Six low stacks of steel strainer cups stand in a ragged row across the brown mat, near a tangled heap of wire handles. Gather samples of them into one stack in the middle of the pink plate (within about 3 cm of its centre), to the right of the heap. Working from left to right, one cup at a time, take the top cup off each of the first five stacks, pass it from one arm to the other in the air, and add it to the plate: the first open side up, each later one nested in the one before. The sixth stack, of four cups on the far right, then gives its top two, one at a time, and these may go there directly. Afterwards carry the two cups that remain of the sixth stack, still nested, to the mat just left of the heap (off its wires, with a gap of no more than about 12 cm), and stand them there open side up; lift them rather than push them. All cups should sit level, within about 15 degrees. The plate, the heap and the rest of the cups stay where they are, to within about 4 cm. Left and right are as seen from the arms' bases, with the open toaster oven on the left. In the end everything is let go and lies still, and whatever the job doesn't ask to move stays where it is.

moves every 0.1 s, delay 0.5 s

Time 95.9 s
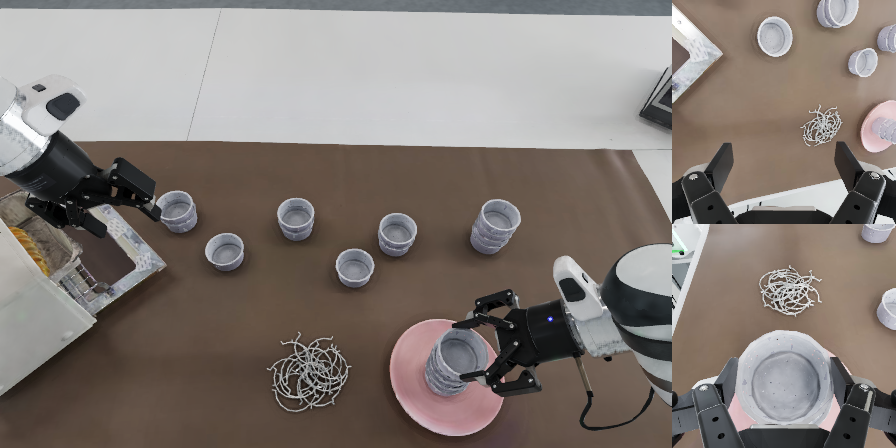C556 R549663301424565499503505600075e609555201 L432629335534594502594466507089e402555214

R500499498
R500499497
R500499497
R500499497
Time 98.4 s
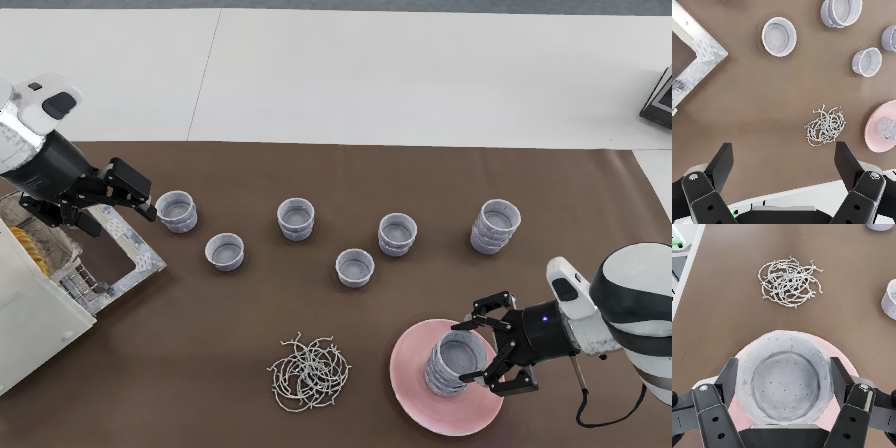C556 R549666301426567497503507600075e609555204 L431628334532595502594468507089e402555213

R499504506502501501514
R498503505501501501510
R498503504
R499503503
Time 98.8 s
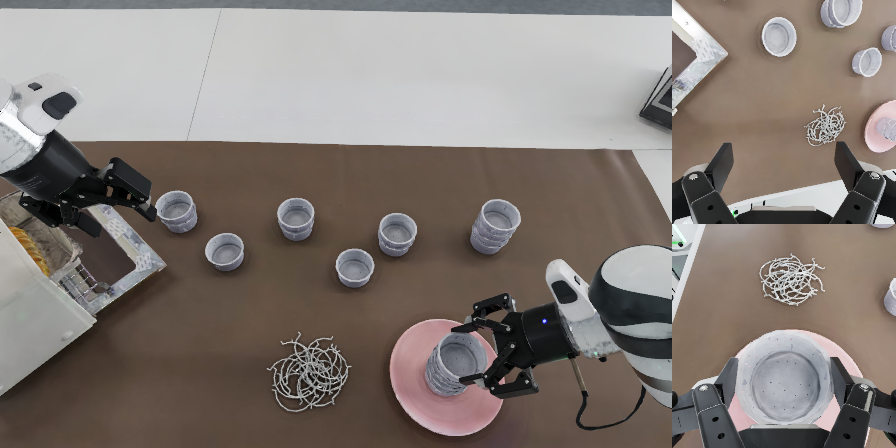C556 R549667300426567497503507600075e609555204 L431628334532595502594468507089e402555213

R499503503
R499502502
R499500502
R499499503
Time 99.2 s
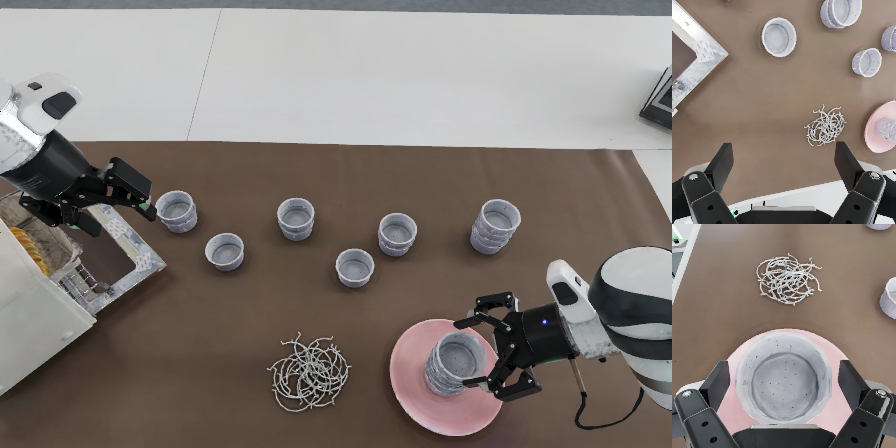C556 R549667301426567499503505600089e609555204 L431628335532595502594468507089e402555213

R499498503
R507491503
R515484502
R532473506
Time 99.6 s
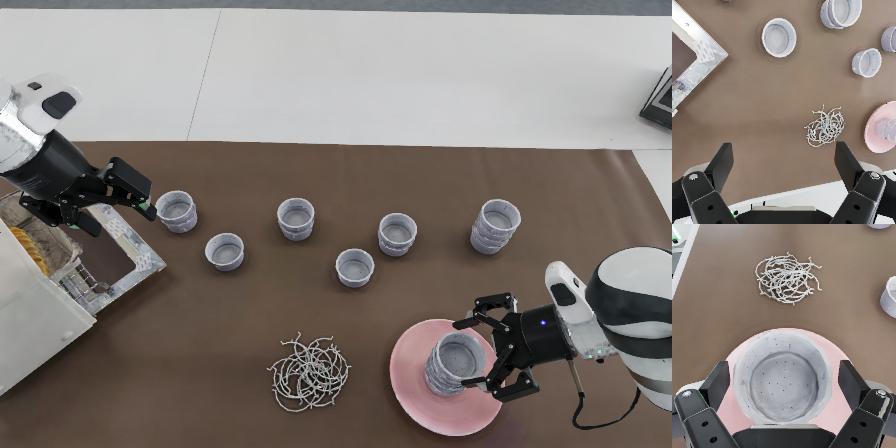C556 R549668301426567499503505600089e609555205 L431628335532595502594468507089e402555213

R547464508500498499500
R549466516
R545472523499498498500
R538481526498498497500
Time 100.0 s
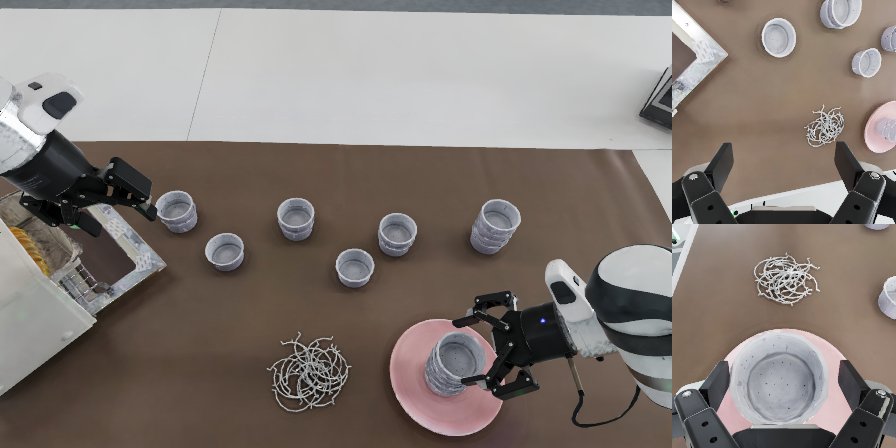C556 R550668302426567500504504600089e609555205 L431628335532595502594468507089e402555213

R526491518497498497500
R524499522496497496500
R524504526496497496500
R528504533496496496500
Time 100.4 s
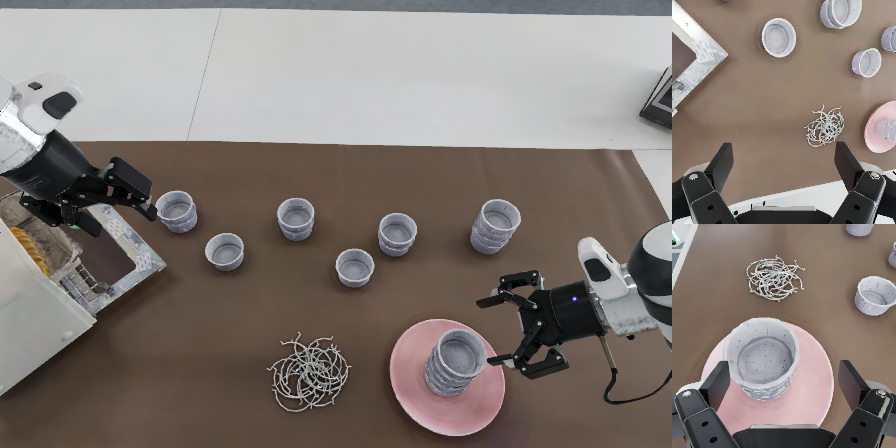C556 R560660309425566501503502600089e610555206 L431628335532595502594468507089e402555213

R524503525496496497500
R526503527497496497500
R527503529497496497500
R530501533497496497500
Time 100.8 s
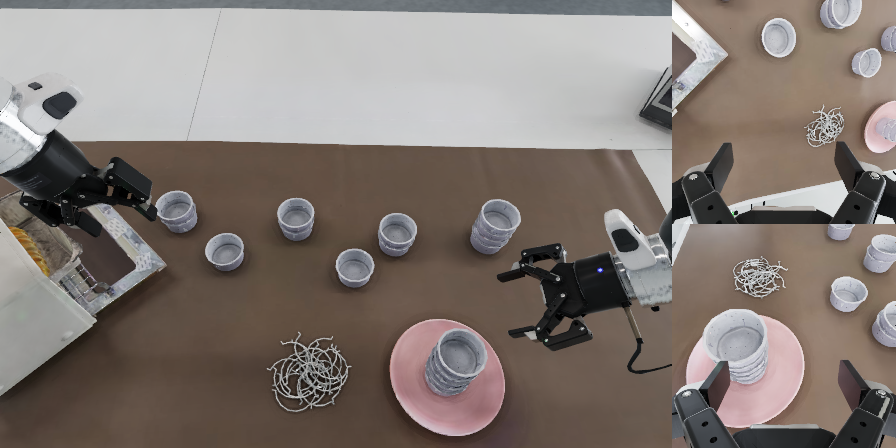C556 R567656317425566503504500600089e610554210 L431628335532595502594468507089e402555213

R526500524497496497500
R527501526497496497500
R528501527498495497500
R530500532498495497500
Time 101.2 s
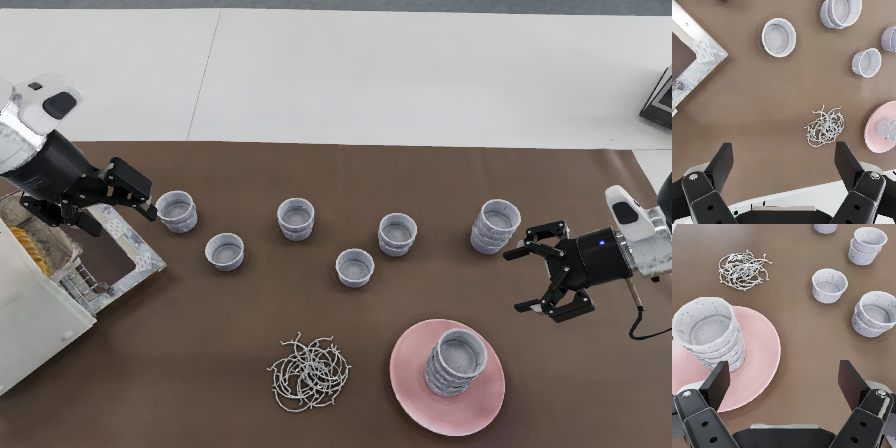C556 R572656328425567502504500600089e610555221 L431628335532595502594468507089e402555213

R526500524497496497500
R527500526497496497500
R528500527497496497500
R530499532497495497500
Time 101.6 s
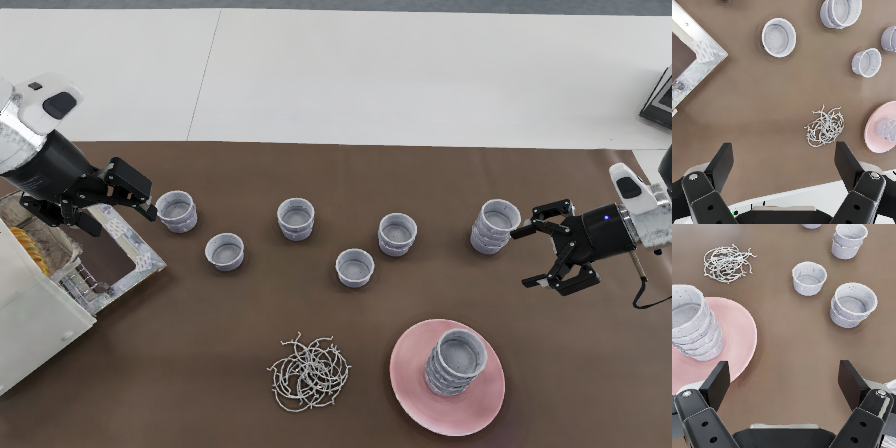C556 R578656338426567502503500600089e609557231 L431628335532595502594468507089e402555213

R526499523497495497500
R527501526497496497500
R528502528497496496500
R531501533498496496500
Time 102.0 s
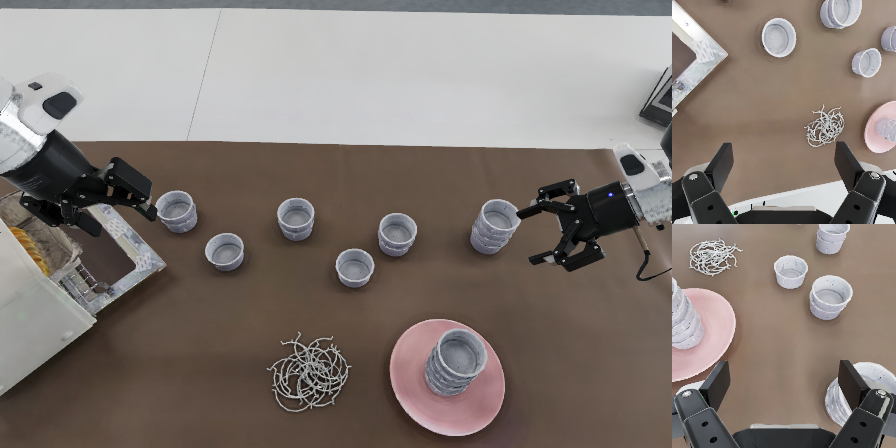C556 R583656349426567502502500600089e610560240 L431628335532595502594468507089e402555213

R527500524497496497500
R520508520497496497500
R512514516497496497500
R508517513497497497500
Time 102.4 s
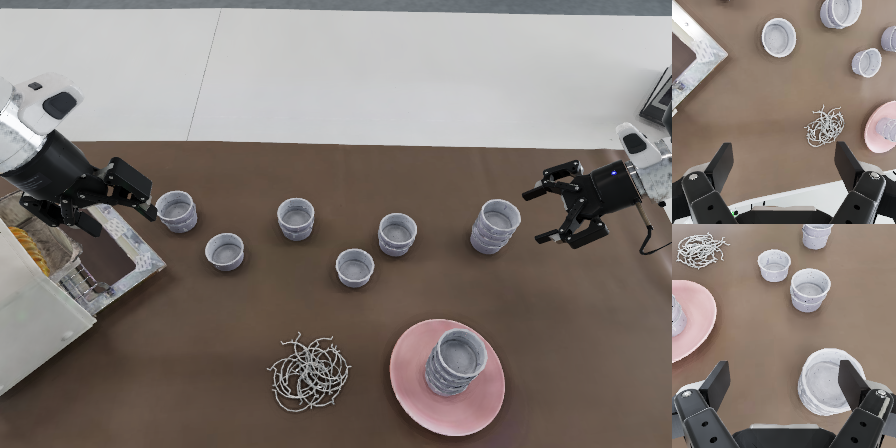C556 R588656359426568502501499600089e610565250 L431628335532595502594468507089e402555213

R505515511497497497500
R504512508498497498500
R503508504498497498500
R502505501498498499500
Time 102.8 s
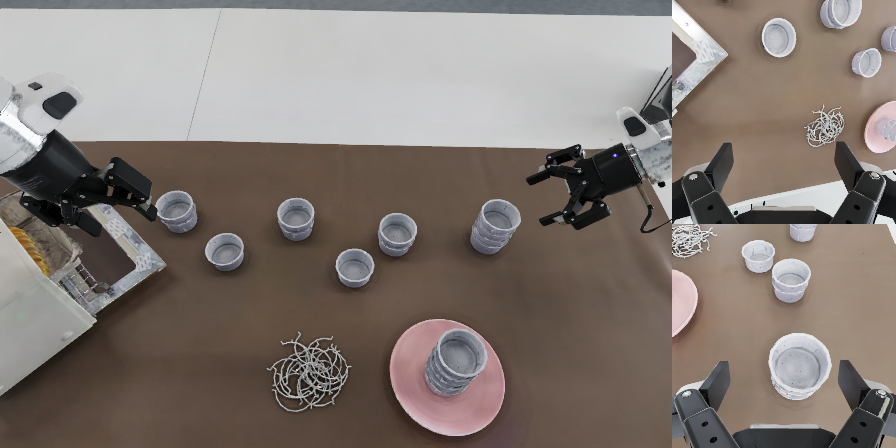C556 R593658368427569501500498600089e611570259 L431628335532595502594468507089e402555213

R501504498
R501503497
R501503497
R500503497
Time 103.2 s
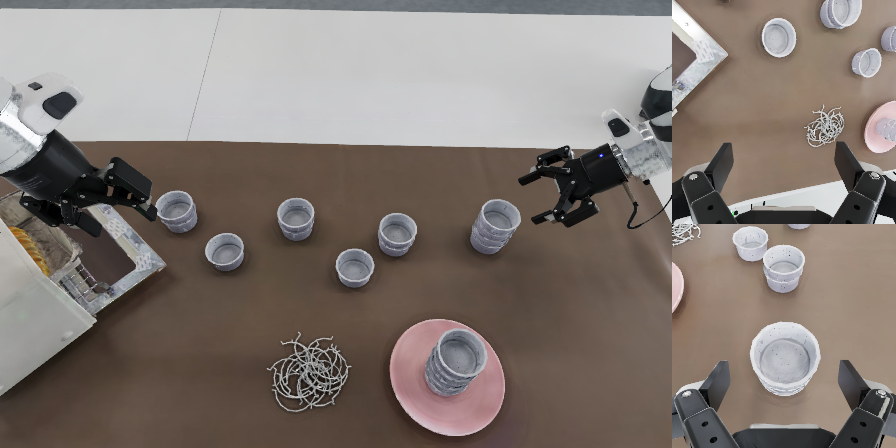C556 R593664373428570499498499600089e611575264 L431628335532595502594468507089e402555213

R501502498
R502500498
R504498497
R504497497
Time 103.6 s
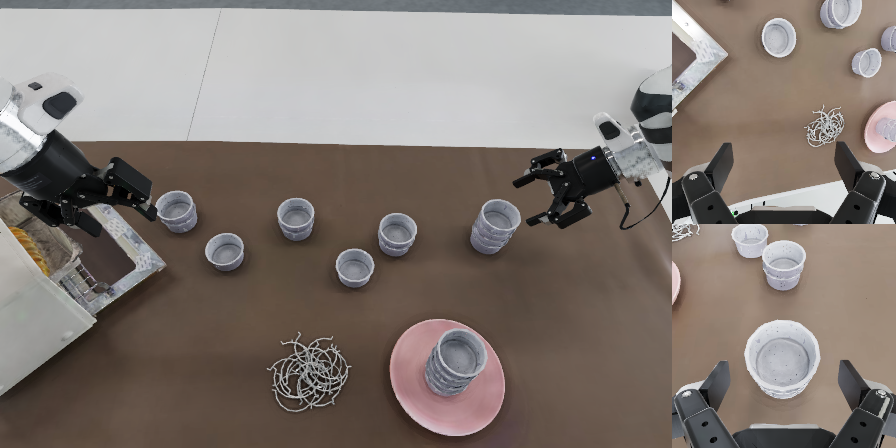C556 R591667373428570498497500600089e611576266 L431628335532595502594468507089e402555213

R504496497
R504496497
R504496497
R504496497
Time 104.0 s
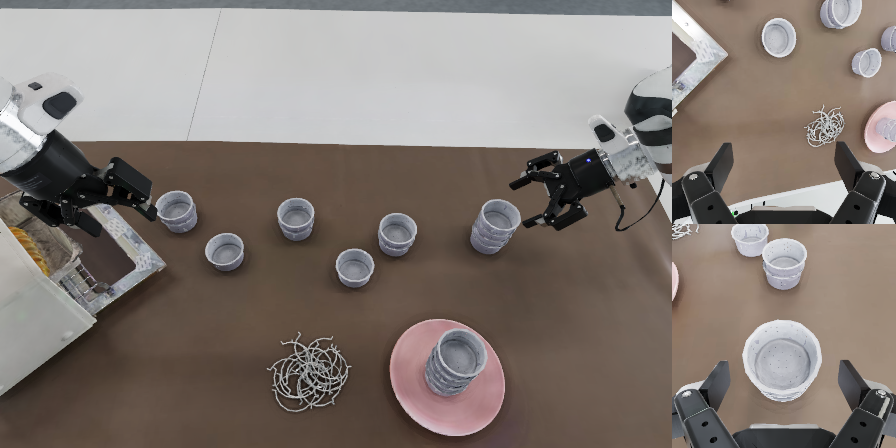C556 R590668373428570497497500600089e611577267 L431628335532595502594468507089e402555213

R504497497
R502497496
R501497496
R499497496
R499498497
R499499497
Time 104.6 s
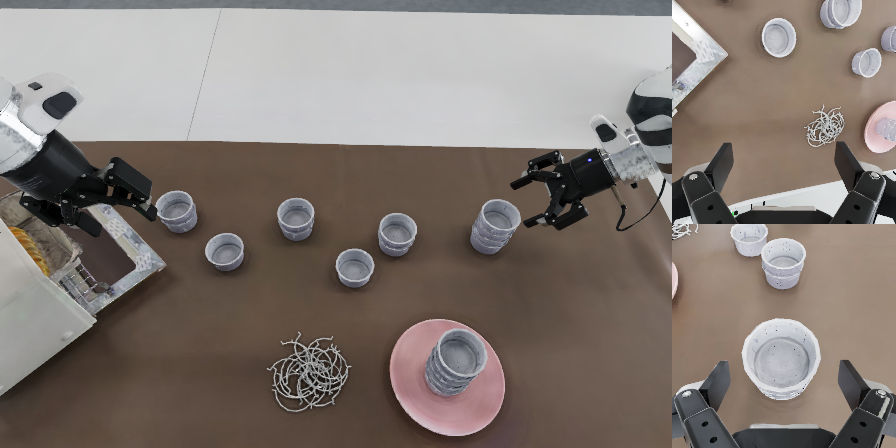C556 R591668374428570498497500600089e611577267 L431628335532595502594468507089e402555213

R499501497
R499501497
R499501497
R500501498
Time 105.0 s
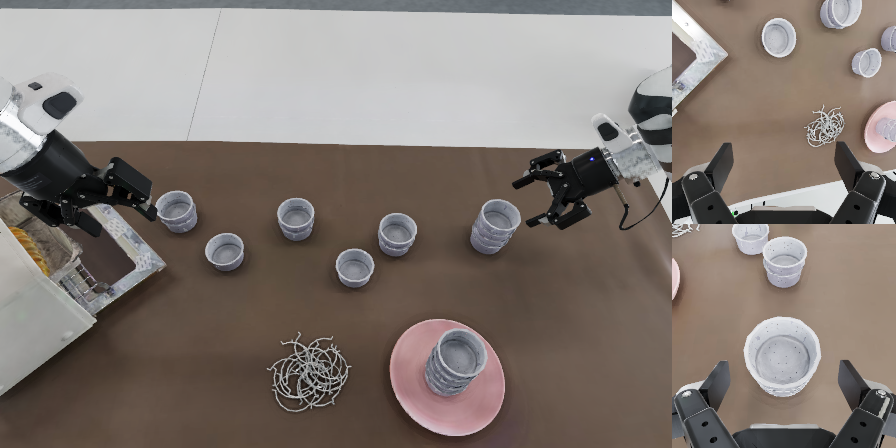C556 R592667373429570497496500600089e612576266 L431628335532595502594468507089e402555213

R500500498
hold
hold
hold
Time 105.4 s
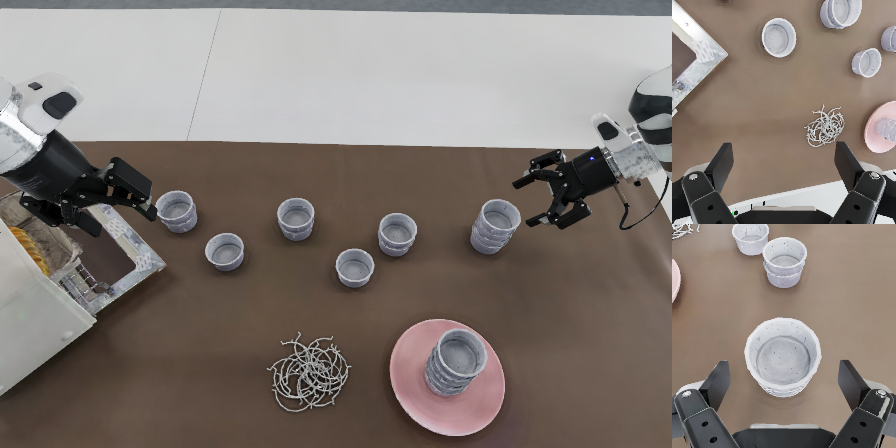C556 R592667373429570497497501600089e612576266 L431628335532595502594468507089e402555213

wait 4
R495505500
R490510500
R483517500
R477523502501500499500
R477525504
R478524506
R486517507
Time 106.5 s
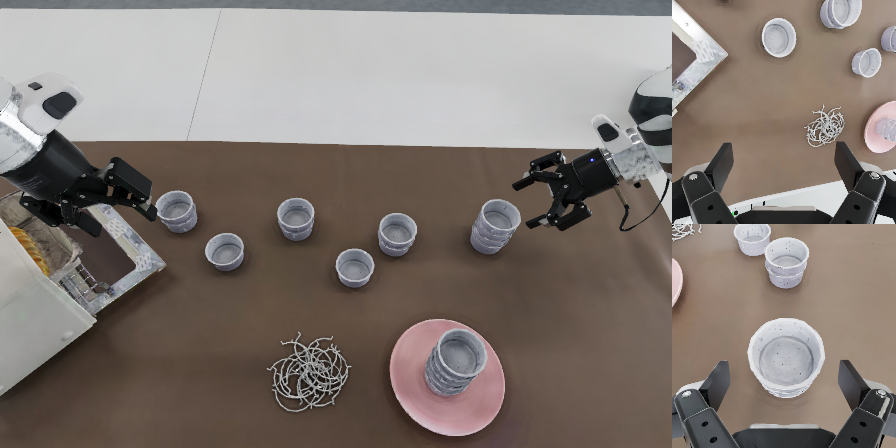C556 R591667372429570497497501600089e611576266 L431628335532595502594468507089e402555213

R492512508
R496512507
R497512507
R497512507
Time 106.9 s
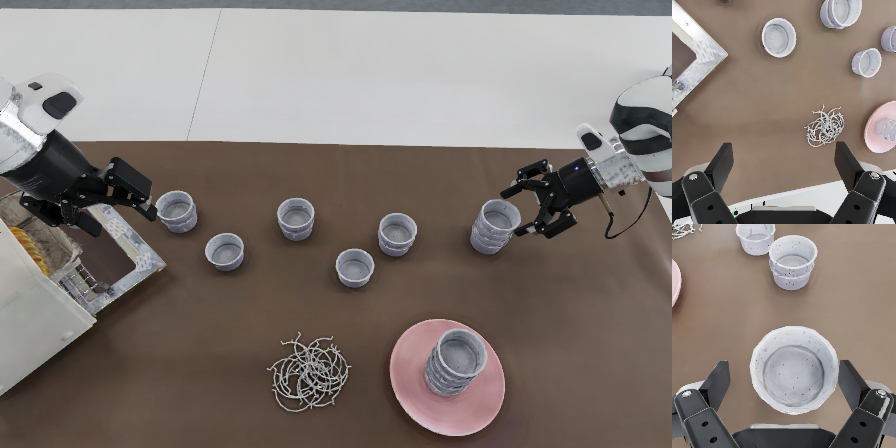C556 R586672371429570495496503600089e610576266 L431628335532595502594468507089e402555213

R496511506
R497510505501500501460
R497506505502500501460
R499499506502500501460
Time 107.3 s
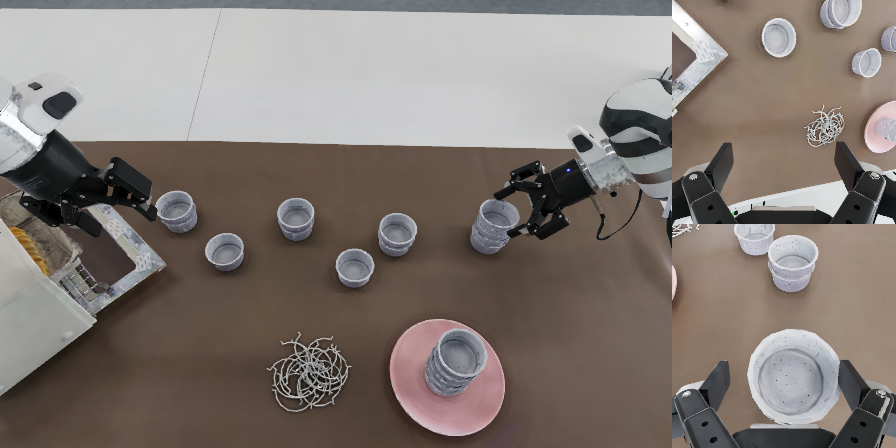C556 R584673371430571495495502600089e609576266 L431628335532595502594468507089e402555213

R500495505502500501460
R501495504501500500460
R501495503501500500460
R501495503500500500464
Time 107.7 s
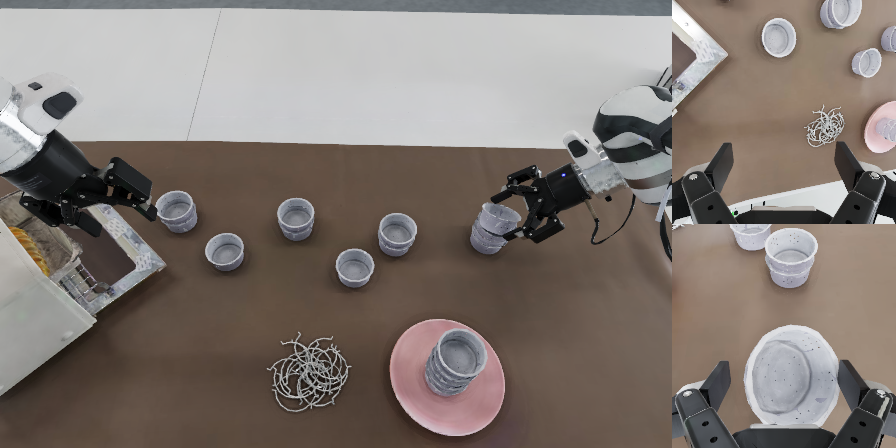C556 R583677371430571496497502600080e609577267 L431628335532595502594468507089e402555213

R502498501500500500472
R502501498499500500474
R502501498499500500474
R502501498499500500474
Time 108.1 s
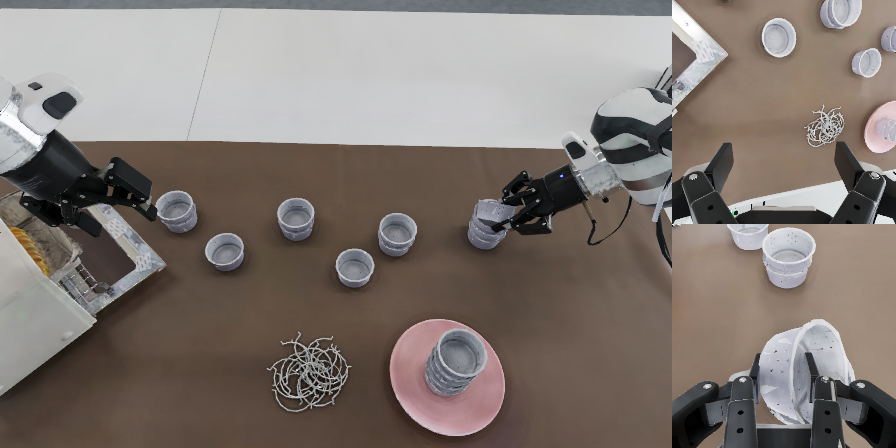C556 R583677372429571497497500600032e609577267 L431628335532595502594468507089e402555213

R501501498
R501501498
R501501498
R501501498
R500490498
R500479499
R498458496
R497438493499501500490
R490430475
